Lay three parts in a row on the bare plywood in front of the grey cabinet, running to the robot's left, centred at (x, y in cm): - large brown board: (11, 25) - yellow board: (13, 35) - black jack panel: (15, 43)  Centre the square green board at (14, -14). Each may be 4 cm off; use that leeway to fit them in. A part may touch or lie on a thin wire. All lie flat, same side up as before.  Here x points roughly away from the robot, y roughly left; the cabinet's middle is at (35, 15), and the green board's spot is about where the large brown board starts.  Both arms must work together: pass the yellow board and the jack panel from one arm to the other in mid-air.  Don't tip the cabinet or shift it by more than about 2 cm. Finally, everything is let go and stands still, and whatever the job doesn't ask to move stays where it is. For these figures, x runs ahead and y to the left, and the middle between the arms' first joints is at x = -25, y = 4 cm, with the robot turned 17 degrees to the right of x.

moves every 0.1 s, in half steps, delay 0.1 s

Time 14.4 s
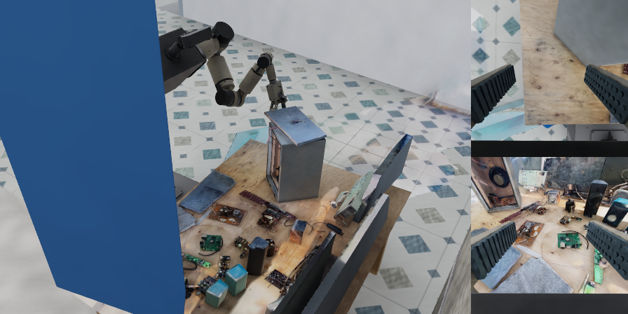C534 R444779589592539504503504400076e390713534 L561758719526594480444498417076e502732723

R571580573497470514500e577488535
R572574560495472513500e575482536
R573564547495478513500e569480538
R575552536493484512500e565478538
R574542527493486512500e557476538
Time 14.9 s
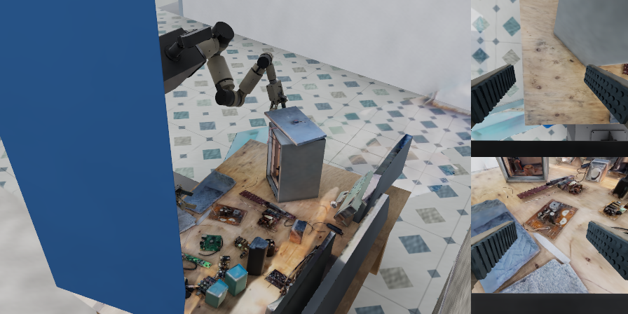C534 R461799604582552523525503403076e407710543 L561758719526594480444498417076e502732723

R567532520493490512500e550476534
R561520514494494509500e541480532
R551514511496496505500e532482526
R539508507498498504500e522488521
R519504504e512492511
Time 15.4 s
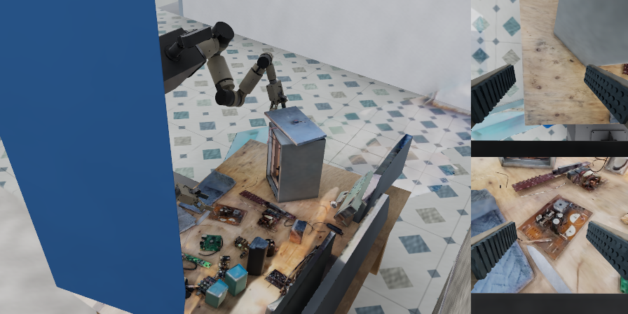C534 R477807608575561526532500405076e419704551 L561758719526594480444498417076e502732723

R507500500e505498504
hold
hold
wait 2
R509508499500500500485
R516514499500500500485
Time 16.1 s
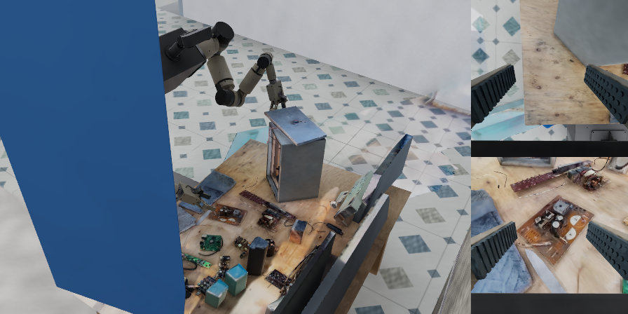C534 R479807608575561526532500405075e420704553 L561758719526594480444498417076e502732723

R519516499500502500476
R519516499500502500485
R516518499500500500483
R514520500500500500490
R512520504500500500494
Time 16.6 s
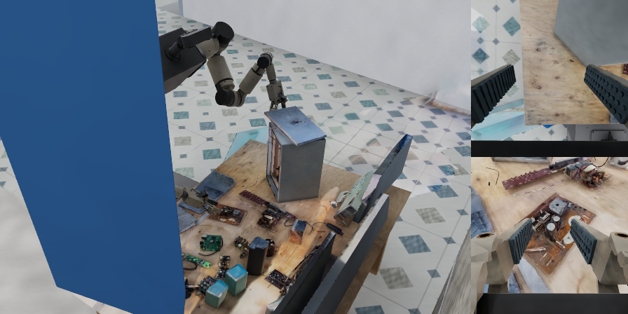C534 R484812608575561525531500405041e420707556 L561758719526594480444498417076e502732723

R511522505
R509518503
R507514503
R504508502500500500481
R501502502500500500481
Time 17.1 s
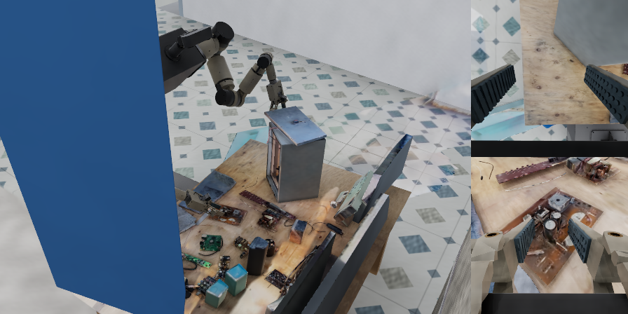C534 R486817609575561525531500405033e420710559 L561758719526594480444498417076e502732723

R500500500500500500479
R500500500500500500489
R503500501500500500488
R503500501500500500489
R500488500500500500489
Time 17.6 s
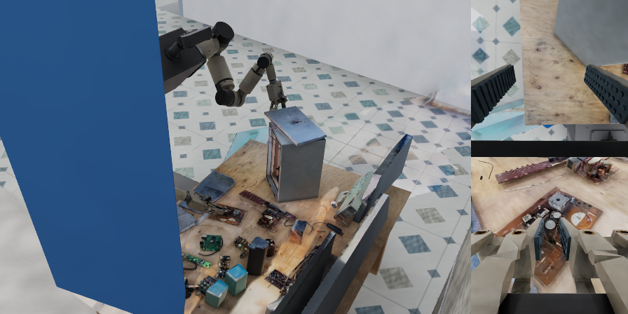C534 R486817609575561525531500405017e420709559 L561758719526594480444498417076e502732723

R500476500
R502474499
R502476499
R500476500
R500474500
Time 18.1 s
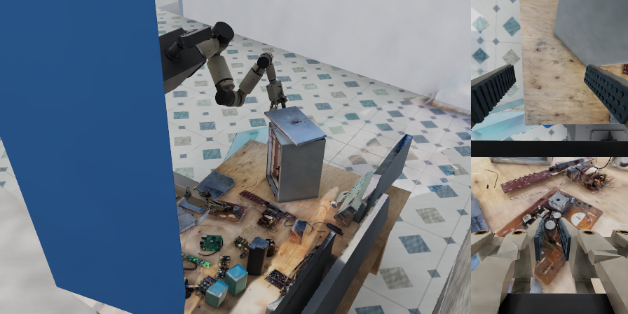C534 R486811609575561525531501405017e422705557 L561758719526594480444498417076e502732723

R501474497
R501474497
R502486499
hold
hold
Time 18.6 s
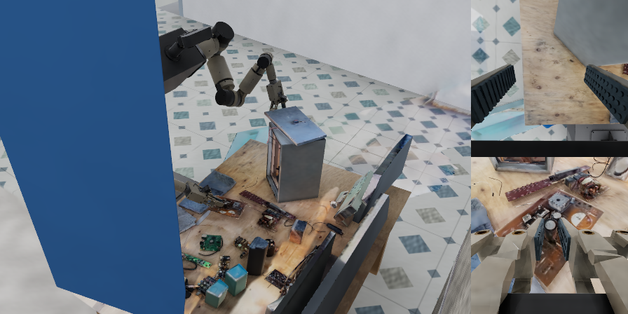C534 R486805609575561525531500405017e424701557 L561758719526594480444498417076e502732723

hold
R510500532500494500490e508506516
R530498615500478500490e524512554
R547488698500464500490e539516590
R547468734502458499490e540512608
R534454714502464499490e531504600
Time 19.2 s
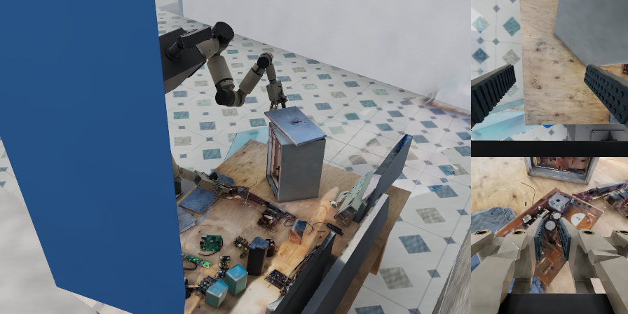C534 R494802646566562543554500416017e429703569 L561758719526594480444498417076e502732723

R517462636501478497490e518500565
R506482552502492499490e507498524
R503496508
hold
hold
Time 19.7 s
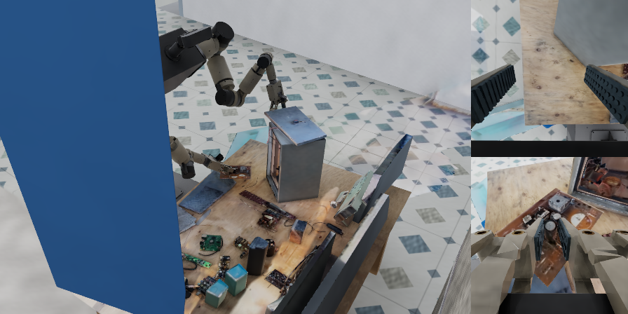C534 R496798664562561549562500421017e432703580 L561758719526594480444498417076e501733725

hold
L501508504502504499500e497508509
L501530519505512497500e486526533
L499554537507522493500e472546562
L489572551512530492500e456558588
L473582557514538493500e445558608
L459582554514542495500e434550617
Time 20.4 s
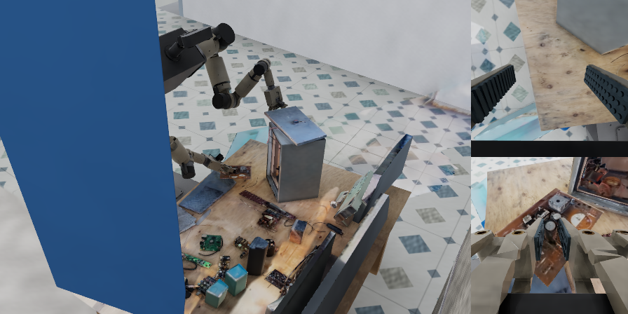C534 R496798664562561549562500421017e432703580 L559773729528594480426508434076e493742742

L446574549511542498500e433534618
L439562542507540500500e436520609
L443548529507532503500e451508584
L462528519504520502500e472502551
L486510507501506502500e491500518
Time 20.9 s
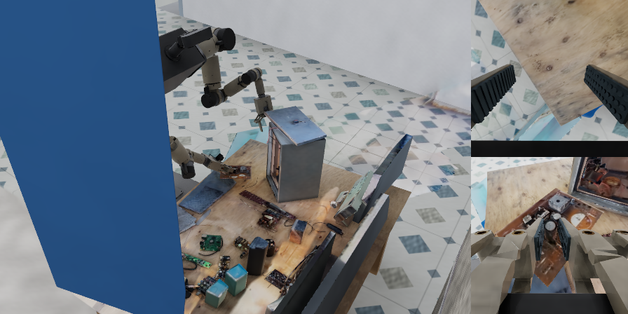C534 R496798664562561549562500421017e432703580 L547787737522595478409512461076e479749765

hold
hold
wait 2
L490508463496510501500e496500493
L456524368485530503500e479498476
L406534272473546506500e462494458
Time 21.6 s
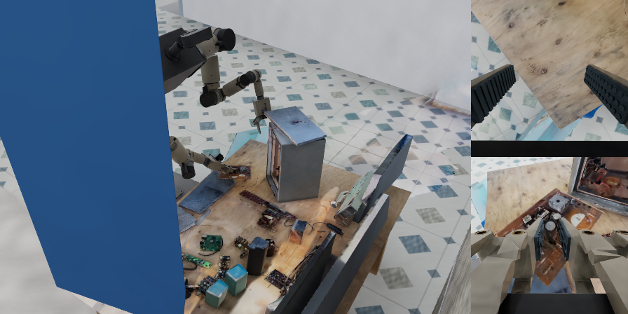C534 R496798664562561549562500421017e432703580 L543789729519594473406510468076e476749766

L358526237466552511500e455490451
L343508268467546512500e457488454
L387496354477528509500e470490470
L455496451492510503500e488496489
L491500494
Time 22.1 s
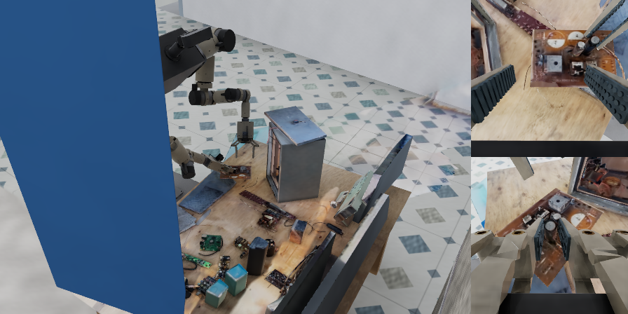C534 R496798664562561549562500421017e432703580 L512793675498584446400499503076e467746756

hold
hold
hold
L499510496500500500478
L497520492498500501478
L497522492498500501470e512504521
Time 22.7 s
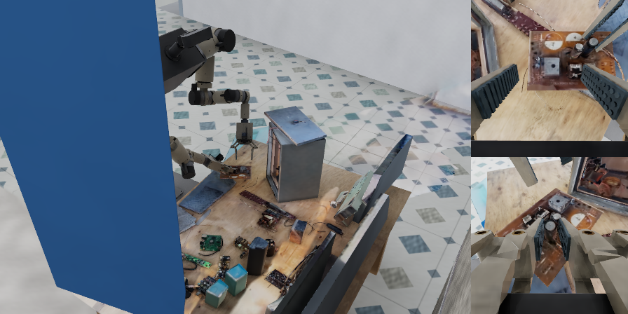C534 R496798664562561549562500421017e432703580 L512794674498584446400499503064e467746756

L498522494500498500483e518504524
L498522494500500500491
L499520491
Re494510492 L501510494
Re494512492 L501508497
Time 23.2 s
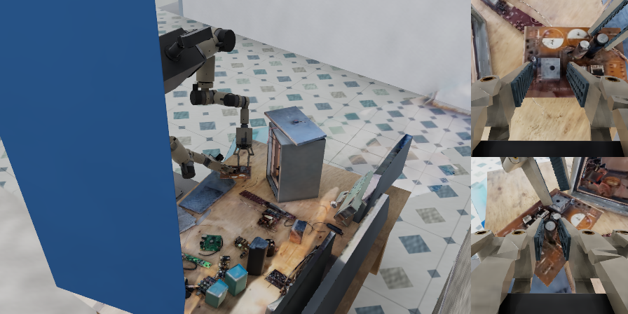C534 R496798664562561549562500421017e432704580 L512800672497584445400499503041e469747759

L499512496e517502515
L501506497500500500493e520504515
L503502501502500499493
L502500499502500499485
L499500498500500500488
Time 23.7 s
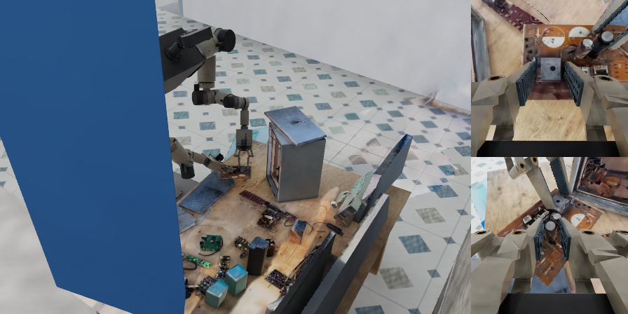C534 R497798663562561549562500421017e431705579 L512801671498584446400499503031e471747761

L499500498500500500484
L499500498500500500486e514502510
R500500500500500500514 L500500500500500500486e515502512
L500500500500500500486
R500500500500500500510
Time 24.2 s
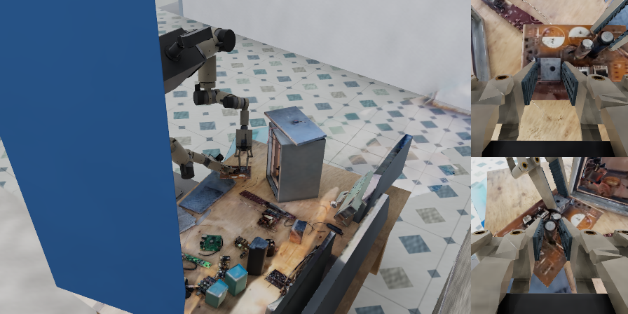C534 R496798663562561549562500421023e431705579 L512801671498584446400499503029e473748762

R499498498e494508492
R495494496e497504488
R492492496
R493490493
R494490495
